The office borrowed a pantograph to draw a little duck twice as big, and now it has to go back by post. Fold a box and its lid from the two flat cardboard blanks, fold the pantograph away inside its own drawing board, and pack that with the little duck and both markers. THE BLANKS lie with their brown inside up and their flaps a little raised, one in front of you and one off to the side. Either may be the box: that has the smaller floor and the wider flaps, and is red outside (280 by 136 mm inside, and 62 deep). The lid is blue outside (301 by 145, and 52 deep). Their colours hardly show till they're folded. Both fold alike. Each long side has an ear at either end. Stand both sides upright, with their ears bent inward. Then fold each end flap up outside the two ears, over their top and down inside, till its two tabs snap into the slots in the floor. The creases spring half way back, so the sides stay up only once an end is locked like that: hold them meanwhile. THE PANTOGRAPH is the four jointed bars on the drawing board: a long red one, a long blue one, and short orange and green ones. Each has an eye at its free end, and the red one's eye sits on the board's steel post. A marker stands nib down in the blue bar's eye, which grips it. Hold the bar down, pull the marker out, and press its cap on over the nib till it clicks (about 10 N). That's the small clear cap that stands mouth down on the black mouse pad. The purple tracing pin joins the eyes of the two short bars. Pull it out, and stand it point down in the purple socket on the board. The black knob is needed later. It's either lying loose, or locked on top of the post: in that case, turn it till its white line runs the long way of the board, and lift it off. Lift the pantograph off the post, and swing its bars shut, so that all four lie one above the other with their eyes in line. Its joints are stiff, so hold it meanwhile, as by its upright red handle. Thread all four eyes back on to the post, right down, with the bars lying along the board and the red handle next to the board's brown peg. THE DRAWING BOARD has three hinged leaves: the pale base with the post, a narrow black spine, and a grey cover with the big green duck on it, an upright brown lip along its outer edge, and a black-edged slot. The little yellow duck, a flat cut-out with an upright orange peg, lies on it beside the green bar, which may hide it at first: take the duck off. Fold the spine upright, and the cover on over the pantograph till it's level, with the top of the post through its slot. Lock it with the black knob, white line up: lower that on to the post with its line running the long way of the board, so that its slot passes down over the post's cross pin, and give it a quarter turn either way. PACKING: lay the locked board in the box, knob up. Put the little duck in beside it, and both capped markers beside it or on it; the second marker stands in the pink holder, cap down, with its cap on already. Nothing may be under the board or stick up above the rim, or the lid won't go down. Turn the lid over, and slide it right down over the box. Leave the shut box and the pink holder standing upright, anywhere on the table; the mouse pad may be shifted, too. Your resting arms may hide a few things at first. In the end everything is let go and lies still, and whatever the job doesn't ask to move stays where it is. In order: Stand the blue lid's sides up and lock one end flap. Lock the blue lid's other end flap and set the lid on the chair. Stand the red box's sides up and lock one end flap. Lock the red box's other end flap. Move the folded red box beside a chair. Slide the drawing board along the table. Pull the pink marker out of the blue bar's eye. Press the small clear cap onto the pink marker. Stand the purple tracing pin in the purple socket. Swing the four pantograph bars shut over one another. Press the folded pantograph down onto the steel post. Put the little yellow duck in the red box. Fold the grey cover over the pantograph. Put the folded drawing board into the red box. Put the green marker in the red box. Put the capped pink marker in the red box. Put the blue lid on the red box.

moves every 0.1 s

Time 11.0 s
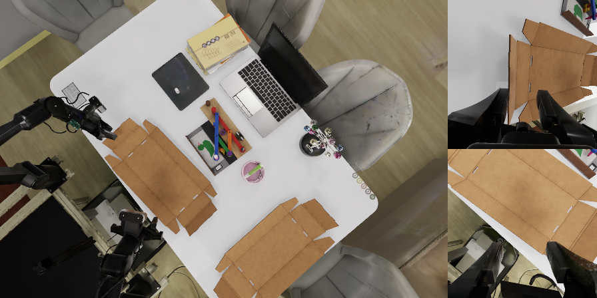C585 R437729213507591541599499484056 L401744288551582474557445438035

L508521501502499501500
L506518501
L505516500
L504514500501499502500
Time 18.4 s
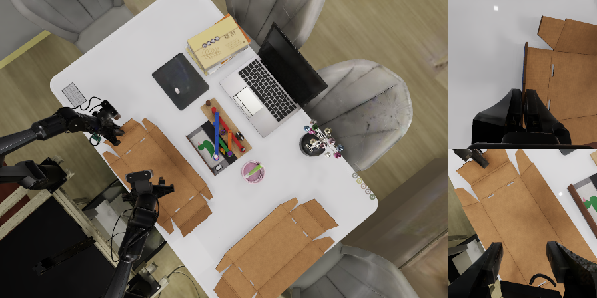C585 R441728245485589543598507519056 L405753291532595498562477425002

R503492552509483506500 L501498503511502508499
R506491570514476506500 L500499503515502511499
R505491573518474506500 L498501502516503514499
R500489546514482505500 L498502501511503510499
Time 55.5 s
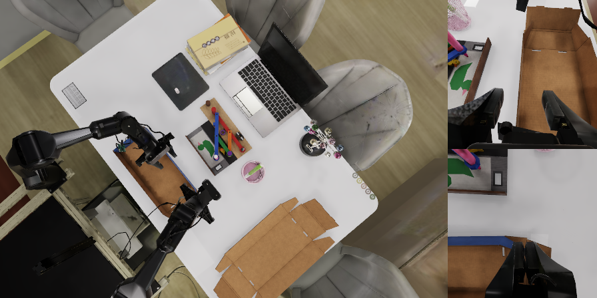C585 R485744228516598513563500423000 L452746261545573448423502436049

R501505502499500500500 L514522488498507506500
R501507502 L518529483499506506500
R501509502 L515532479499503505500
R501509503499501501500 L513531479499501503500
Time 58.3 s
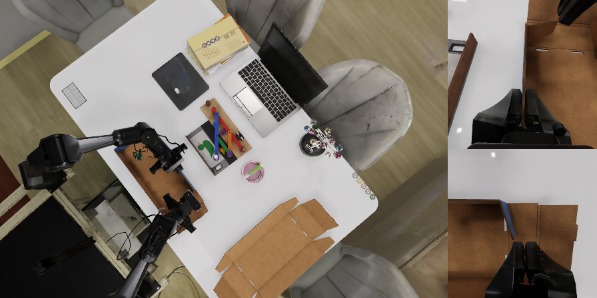C585 R468752217516598512562500422000 L460759253539574446420498440002

R471496465495499502500
R466504464495499501500
R472507472496499501500
R474508472496500501500
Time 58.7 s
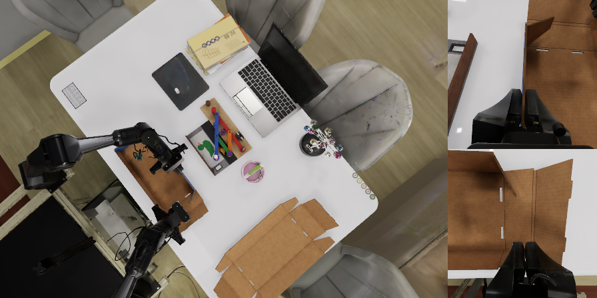C585 R459751208515598510563498422000 L460759253539574446420498439002

R473508471497499501500
R476508473496499501500
R479514477496499501500
R483519480496499500500
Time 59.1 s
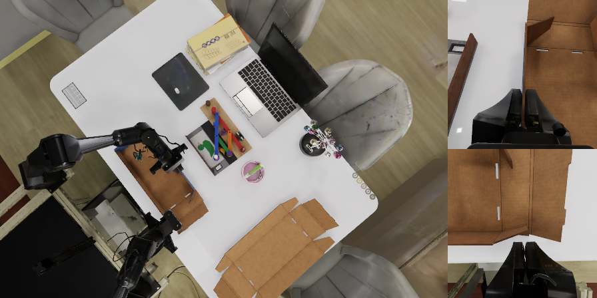C585 R452751201515598510563498422000 L460759253539574446420498439002

R489530484496500500500
R494536488495500501500
R505528502496500501500
R514519512496500502500
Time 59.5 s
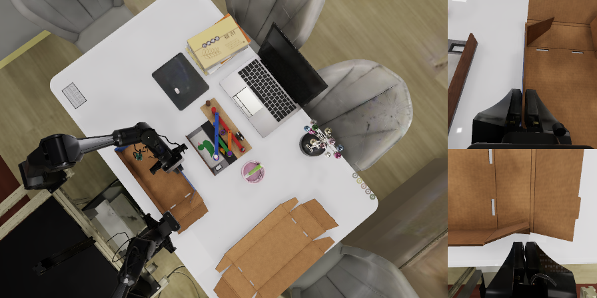C585 R451758200516598510563498422000 L460759253539574446420498439002

R519511518497500501500
R520506522497499501500
R517506524497499501500
R516505526497500502500
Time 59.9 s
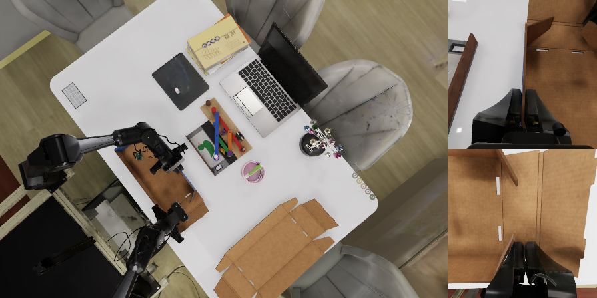C585 R458758209516598511563498422000 L460759253539574446421498439002

R514492517497500502500
R513479507498500502500
R508480499497499502500
R510481492499499503514
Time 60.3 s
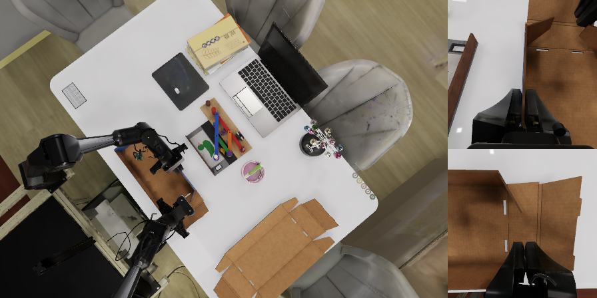C585 R463752214516598511562499422002 L460759253539574446421498439002

R513480488501500504507
R519486479506500506514
R523494472510500508509
R519502472510499508506
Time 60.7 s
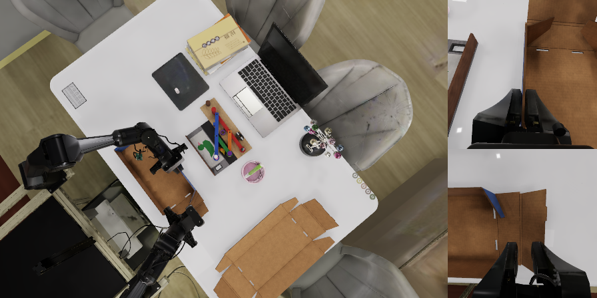C585 R470747207511598519561509421017 L460759253539574446421498439002

R517506473510499508514
R514505477510498507514
R513505480510499507507
R510504484508499506500
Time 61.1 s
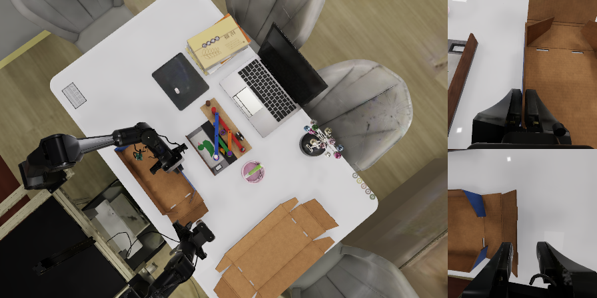C585 R477747199505595529561520423030 L460759253539574446421498439002

R505504490506499505500
R502508493505499504505
R499511494504499504505
R499512495503500504500
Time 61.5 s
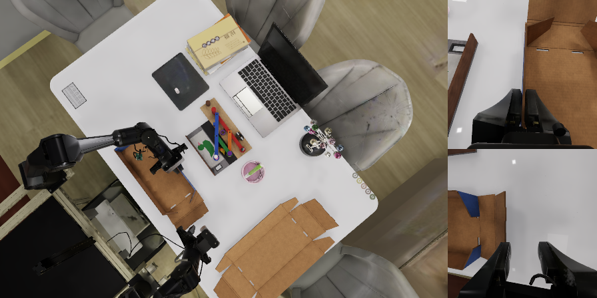C585 R479748196504594534562524425034 L460759253539574446421498439002

R499512497503500504500
R499512498502501504500
R498514498502501505500
R498515497502501505500
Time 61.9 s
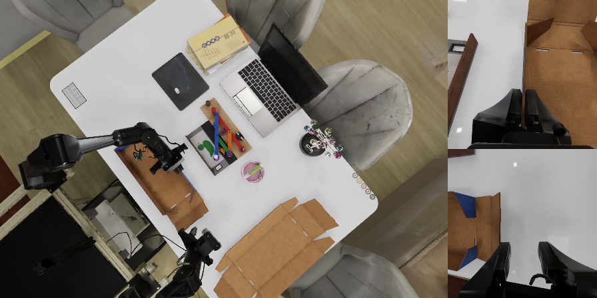C585 R481749194505593536562525426034 L460759253539574446421498439002

R497514498502500505500
R495512500501500505500
R494510501501501505500
R494509502500501505500
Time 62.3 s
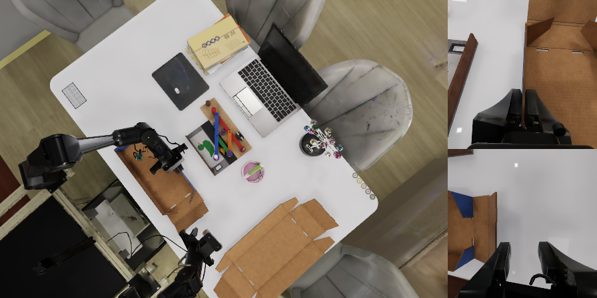C585 R482750194505593537563526426034 L460759253539574446421498439002

R493510502500501505500
R494509502500501505500
R494509502500501505500
R493509502500501506500
R493509502500501506500
R493509502500501505500
R493509502501501505500
R494509502501501505500
R493509502500501505500
R493509501500501505500
R493509501500501505500
R493509502500501505500
R493509501500501505500
R493509501500501505500
R493509501500501505500
R493509501500501505500
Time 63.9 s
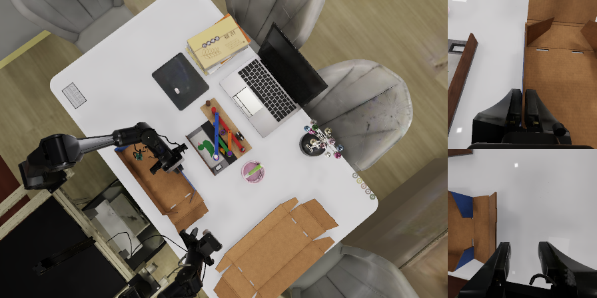C585 R482750194505593537563526426034 L460759253539574446421498439002

R493509501500501505500
R494507502501501505500
R496505502501501504500
R498502501
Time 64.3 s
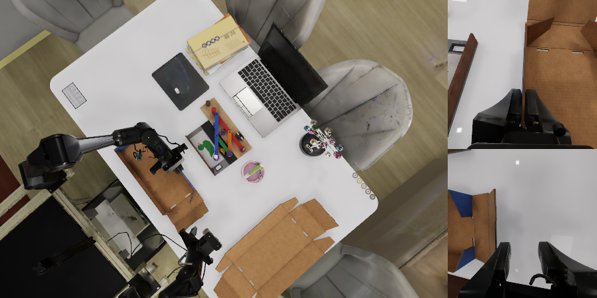C585 R480752194502593537561529426034 L460759253539574446421498439002

R498501500
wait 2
R499509498 L497507502501501501499
R499517496500502501500 L495513504502501503499
R498523495 L493519505503501504499
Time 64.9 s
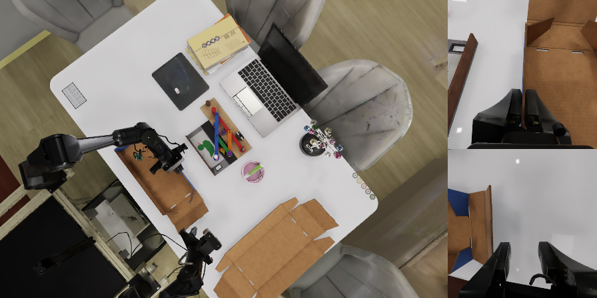C585 R480755194501593537560529425034 L460759253539574446421498439002

R498525494500502501500 L491524506504502505499
R499516496 L488529507505502507499
R500508498 L486534508506503508499
R493502508 L487533507506502508499
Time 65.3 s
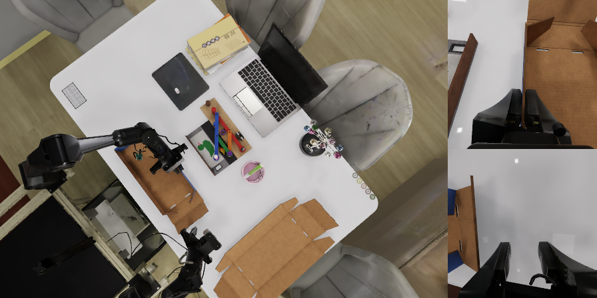C585 R480759193501593537558529424034 L460759253539575446420498440002

R485501516 L487532506505502507499
R479492524 L487531506504502507499
R477482527500499501500 L487531506504502507499
R483481521 L487531506504502507499
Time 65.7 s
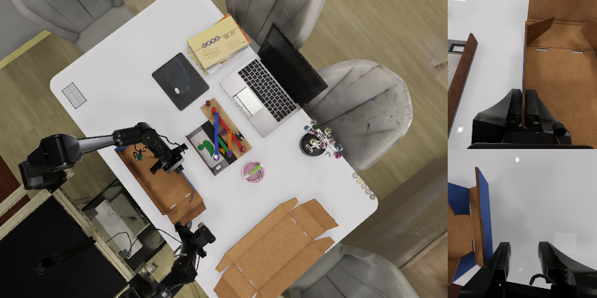C585 R474758199501593537558530424034 L461759253539575446420498440002

R484484526502499498500 L487532506504502507499
R482490530 L487531506504502507499
R482490530 L487532506504502507499
R486486528502500497500 L487532506504502507499
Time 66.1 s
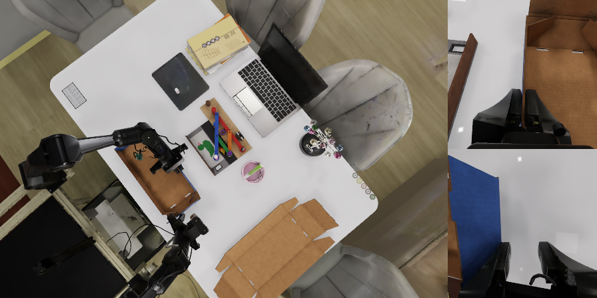C585 R468756207500593537558530424034 L461759253539575446420499440002

R488486525502500497500 L487532506504501507499
R488485524502500498500 L487532506504501508499
R490487522502500498500 L487532506504501508499
R491490521503500498500 L487532506504502507499
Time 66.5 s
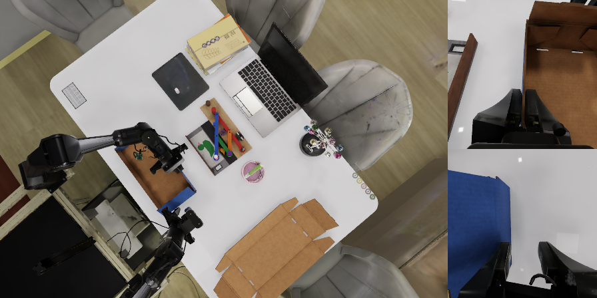C585 R464754212501593536558529424034 L461759253539575446420499440002

R493494517505501501505 L487531505504502507499
R494497515508501504505 L487531506504502507499
R493498515511501507507 L487532505504501508499
R490498517512501508505 L488532504504501507499
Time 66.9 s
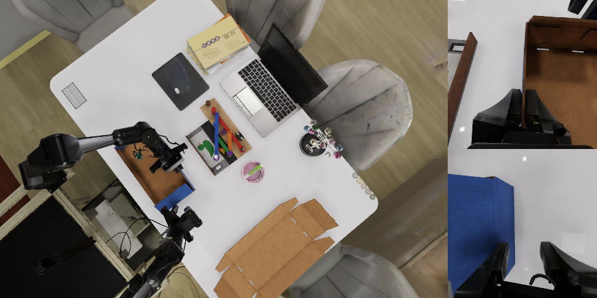C585 R462754214497591541556535425040 L460759254538576447419500441002

R483498524514500510500 L488531503503501507499
R474497531515499511500 L489531502503500507499
R473496531513499510500 L490531500502499507499
R474495529511499510500 L492530495501499508499
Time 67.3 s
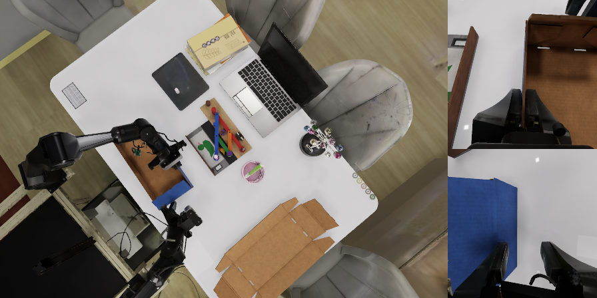C585 R460756218492586551552547429041 L458759257537577448418502443002

R477495524507498506493 L493530491500498508499
R479496520504497504493 L494530488499498508499
R482496518500497500494 L494530486499498508499
R484497517496497497500 L494530487499498508499
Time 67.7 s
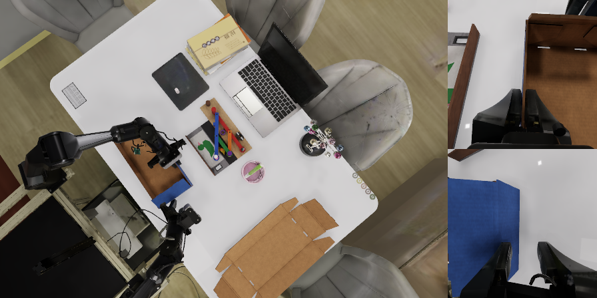C585 R460756220494585552553547429032 L458759258537577449418502443002

R486498517494498496500 L494530486499498508499
R487498516493497495500 L494530486499498508499
R487499516494497494495 L494531486499498508499
R486499515494497494495 L494531487499498508499
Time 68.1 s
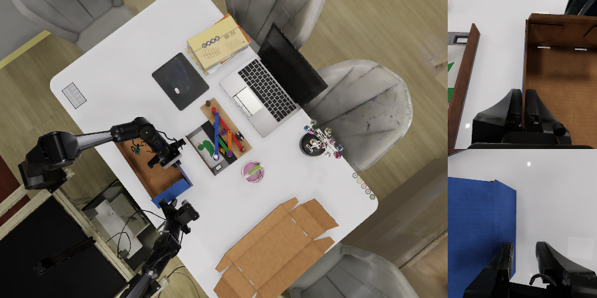C585 R460757221500590544556536425027 L458759259537578449418502443002

R486500514493497494495 L494531487499498508499
R487501512492496494500 L494531487499498508499
R487500511492496494500 L497522485498498506499
R489499510492497493500 L501513483496497504499
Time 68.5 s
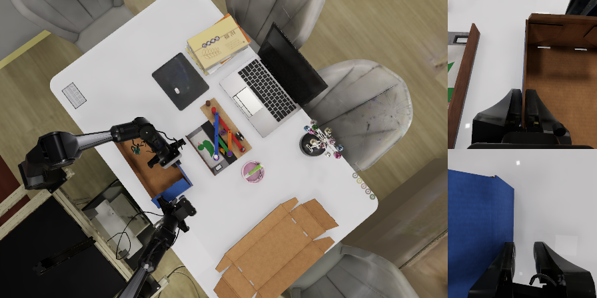C585 R460758221506594534559524423022 L458759259537578449418502443002

R490498509492497492494 L503508482495497503499
R491498508492497492494 L505502481495496502499
R495500505489497489500 L508497481494496500499
R499502502486497486500 L510492480493496499499
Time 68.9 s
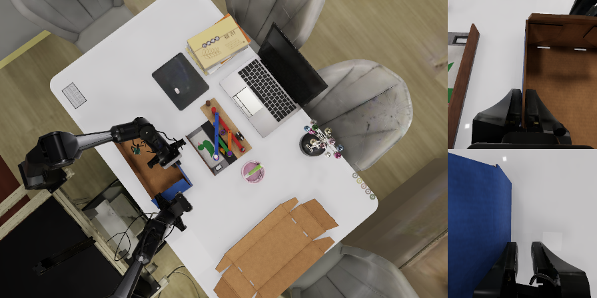C585 R459759220514597520560508421016 L458759258537577449418502443002

R503505503491497488500 L510492480493496499499
R505508504497497493500 L509493481494496500499
R504506506501497496495 L509494481494496500499
R502503507502497497495 L509493482494496500499
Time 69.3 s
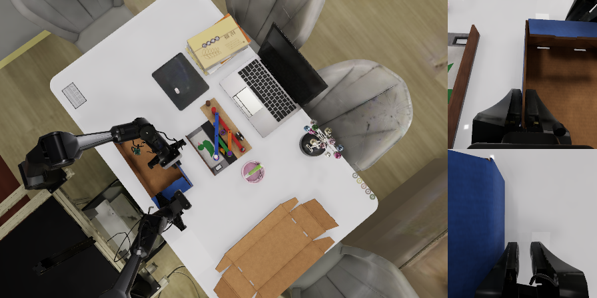C585 R460761219520597513561498421012 L458759258538577448418501443002

R501501507503497498487 L508493482494496500499
R501499507503497498489 L508493483495496500499
R501498506502497498500 L508494485495496500499
R501497507502498497500 L507494487495496500499
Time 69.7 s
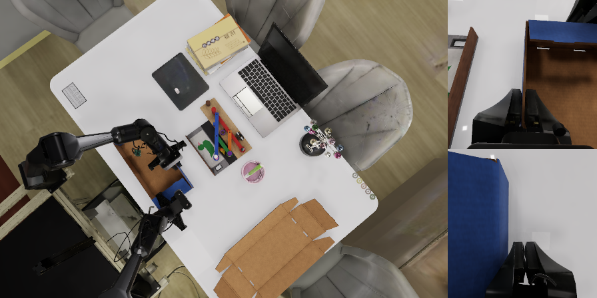C585 R460762219519597513561499421000 L459759256537576447418501443002

R501497507503498497500 L507493487495496500499
R501497507503498498500 L507494487496496499499
R501497507502497498535 L507494487496496499499
R501497507502497497535 L507494487496496500499
R499497510504497497526 L507494487495497500499
R494497517506496498508 L507494487495496500499
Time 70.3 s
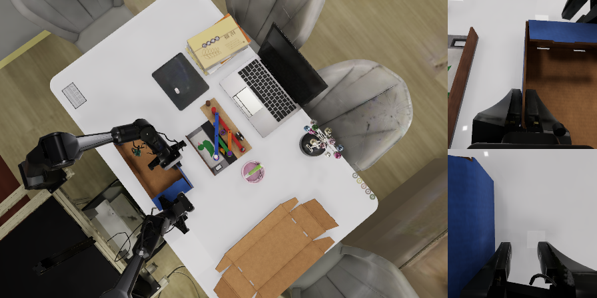C585 R463762215521597508561494421033 L459759257538576447418501443002

R491497519507497499500 L507494487496496500499
R491497520507497499500 L507493487496497500499
R491498520507497499500 L507493487495496500499
R488483517507497499500 L507493487495496500499
R485470515507497499500 L507494487496497500499
R483462514507497499500 L507494487496496500499
R487463515508497499500 L509493488496495499499
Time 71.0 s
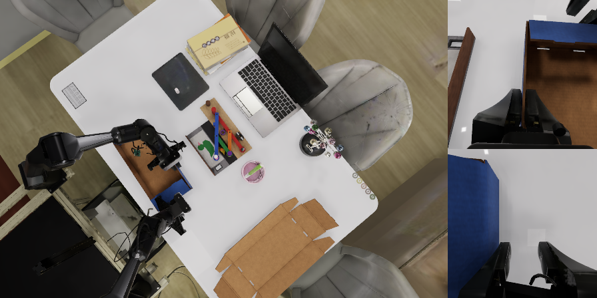C585 R459758214520598508561494421034 L458759256536576446417500444002

R491464514508497498500 L510494489496495499499
R494466514507497497500 L509494490496495499499
R494467514507496497500 L509494491496495499499
R495469514507496497500 L509494491497495499499
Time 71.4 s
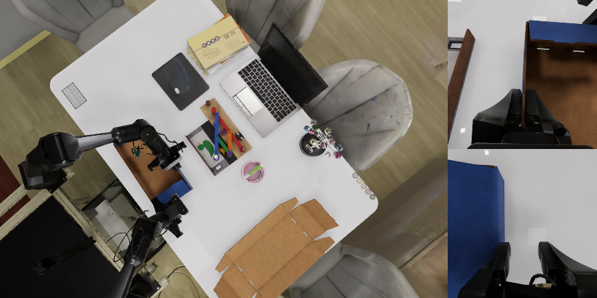C585 R458752214519598508560495420035 L458759255537576446417500444002

R495472514507496497500 L509494492497495499499
R496473514507496497500 L509495492497495499499
R496474514507496497500 L509495492497495499499
R497476511506497497500 L509494493497495499499
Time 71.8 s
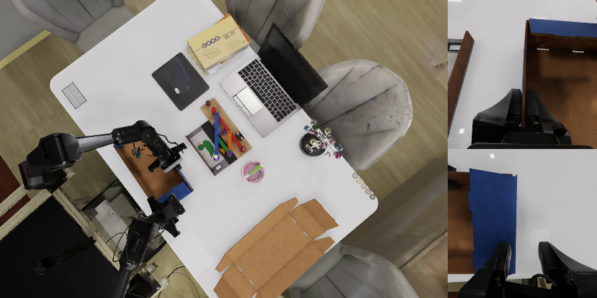C585 R456747217519597513561499421035 L459759254537575445418499443002

R500480505504497497500 L508494496498496499499
R502484502502498496500 L506495498498496499499
R503487502501498496500 L506495499498496499499
R503489502501498496500 L506495499498496499499
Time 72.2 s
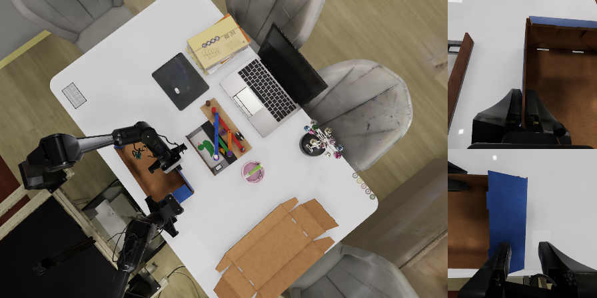C585 R455745217519597514561500421035 L459759253537575445418499443002

R504489502501498496500 L506495499498496499499
R504490502502498496500 L506495499498496499499
R504490502502498496500 L506495499498496499499
R504490502502498496500 L505495499499497500499
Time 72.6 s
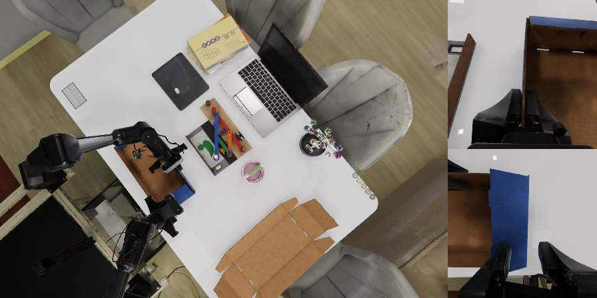C585 R455745217519597514561500421035 L460759253538574445419499441002

R504491502501498497500 L503496499
R504491502501498497500 L502497499
R504493501501498497500 L502496501
R504493501501499497500 L502496501
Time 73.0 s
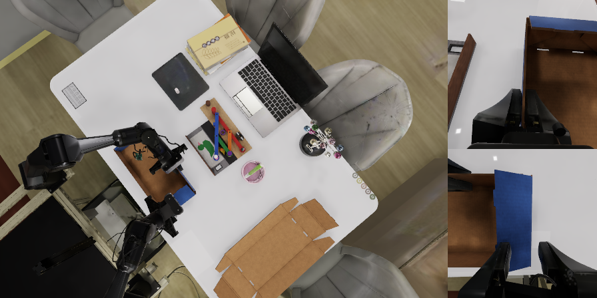C585 R455744217519597514562500421035 L460759252539574445420497440002

R504494501501499497500 L502497501
R504494501501499497500 L502497501
R504494501501499497500 L502496502
R504494501501499497500 L502496501
R504494501501499497500 L502496501
R503495501 L502497502
R502496501 L502497502
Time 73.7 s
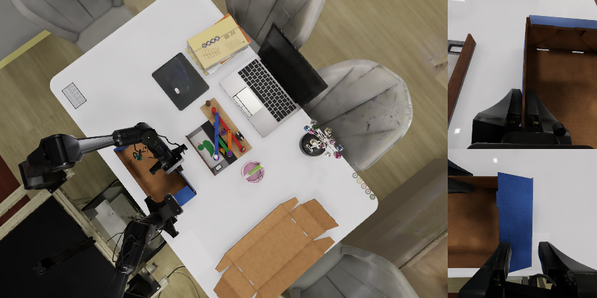C585 R456743217521597515562499422035 L460759252539574445420497440002

R501497501 L502497502
L502497502
L502497502
L501497502
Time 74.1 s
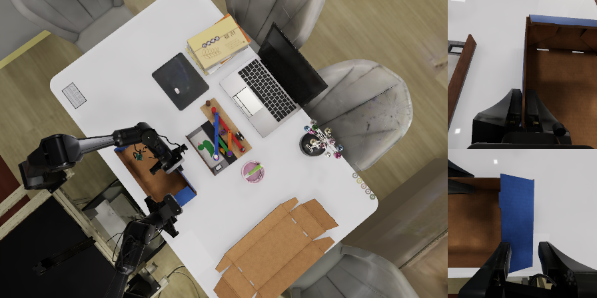C585 R456742218521596516562499422035 L460759252539574445420497440002

L501497502
L500498502
L500498502
R503504502505500504505 L497507504502501501499
R506507504510501508505 L494515505503501503499
R507509505513501511508 L492521507504502504499
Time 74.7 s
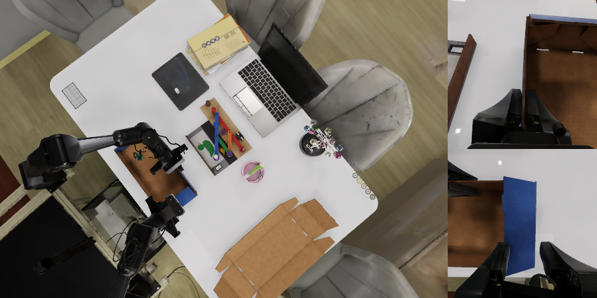C585 R457743218517596521562506422041 L460759252538574445420497440002

R508511505514502512506 L490526508505502505499
R508510505514502512509 L488529510506502506499
R509510504514502512506 L486535511507502507499
R506507504510501508500 L487534511506502507499
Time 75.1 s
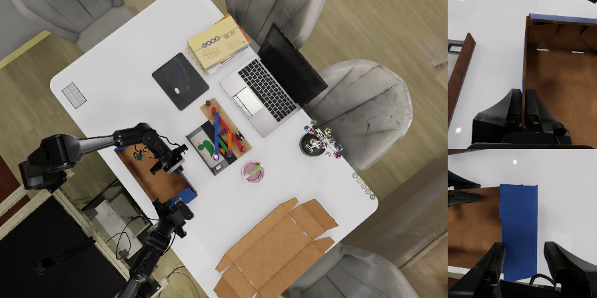C585 R459746219505594533559524422050 L460759252538575446420497440002

R503504504507501504500 L487533510506502507499
R501507503508502505500 L486533509506502507499
R500511503511503509500 L486533510505502507499
R499516502513503512506 L486533509505502507499
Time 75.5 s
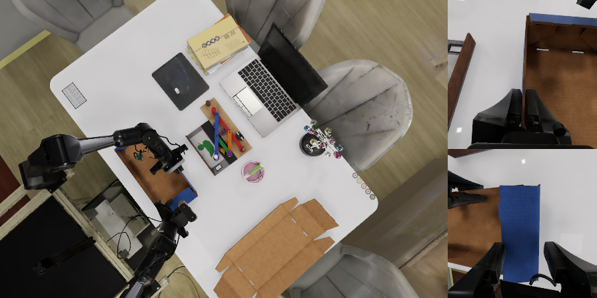C585 R459747219499592540557533425051 L460759252538575446420498440002

R499518501514503513506 L486533509505502507499
R495518505514502514496 L486533510505502507499
R491518508513502514500 L486533509505502507499
R486515511512502514492 L487532508505502507499
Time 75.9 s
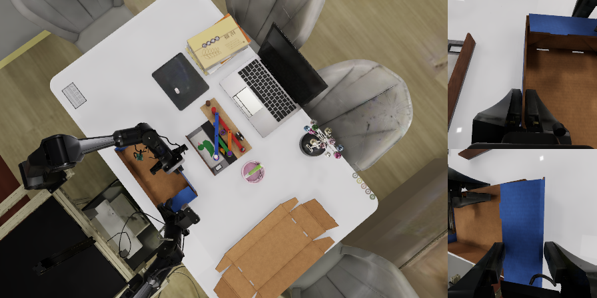C585 R458751220488584553552551431049 L460759252538575446420498440002

R482511511511502514500 L487531507505502507499
R483509512507502511491 L487531506504502507499
R485507512503502508493 L488530505504502507499
R488508509499501505492 L488530505504502506499
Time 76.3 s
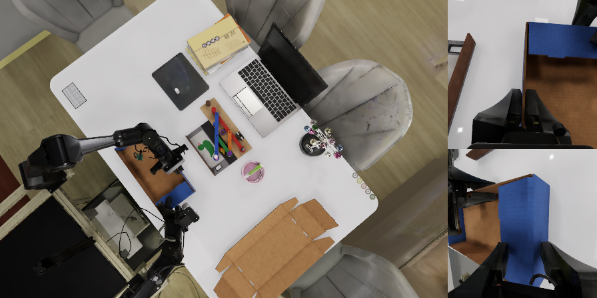C585 R456753223485580559549557434039 L460759253538575446419499441002

R489509507497501503494 L488530505503501506499
R492509507495501500494 L488530505503501507499
R493510507493502497500 L487531506503501507499
R495510507491502495495 L487531505503501507499
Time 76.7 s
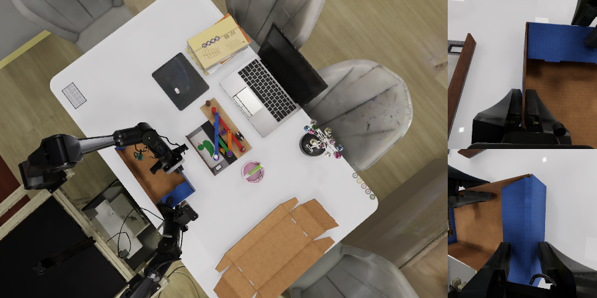C585 R456755223490584553552550431033 L460759253538575446419499441002

R496510507491502495500 L488531505503501507499
R496509507491502495494 L487531506503501507499
R497510507491502494495 L487532507504501507499
R497510506490502494494 L487532507504501507499
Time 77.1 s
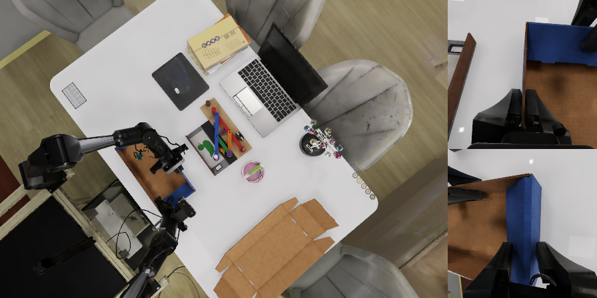C585 R457756223498590543557537426027 L460759253538575446419499441002

R496511505490501494495 L487532507504501507499
R496511504490501494494 L490523505502500506499
R497511503490501494495 L492515503501500504499
R497511501490501494494 L494510501500499503499
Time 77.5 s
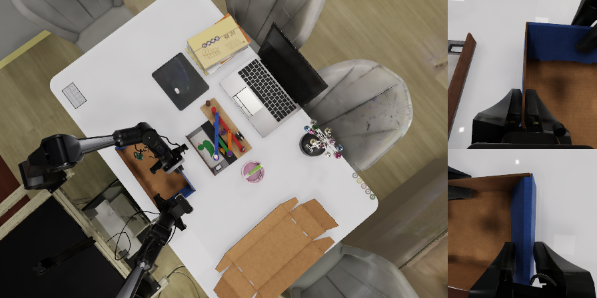C585 R457757222507594532560522423021 L460759253538575446419499441002

R497511500490501494495 L496506500499499502499
R497510501493501496500 L496507500
R498512499491500495500 L498503499498499502499
R499513497489500494500 L499499498497498501499
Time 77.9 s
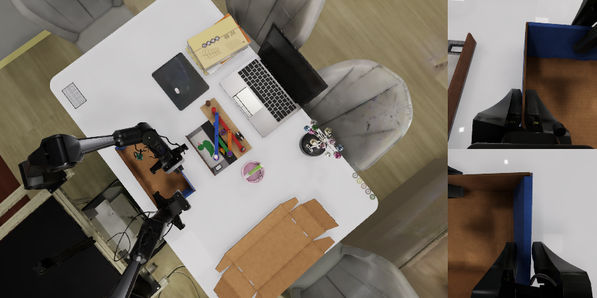C585 R458758222514596523561510421018 L460759253538575446419499441002

R500514495488500493500 L500497497497498501499
R500512495491500495500 L500497497497498501499
R501512495495500498500 L500498497497498501499
R503513495 L499498497497498501499
